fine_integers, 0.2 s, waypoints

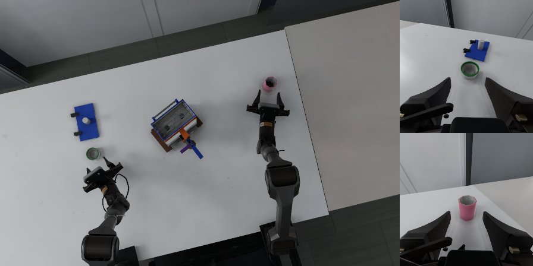R 539 -407 48, 90 -33 -27, -35 -94 -1, 71. L 417 309 47, 80 33 -50, 38 -93 -1, 74. Camera 237 -64 1499, 15 -3 -99, -22 -98 0
53853,-40686,4764,23100,-4193,17598,7098,41682,30913,4684,-25088,-4853,-14484,7403

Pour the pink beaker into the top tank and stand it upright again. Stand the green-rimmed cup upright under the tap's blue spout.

53921,-40658,4796,23071,-4145,17634,7144,42020,30639,4741,-25183,-4835,-14513,7432
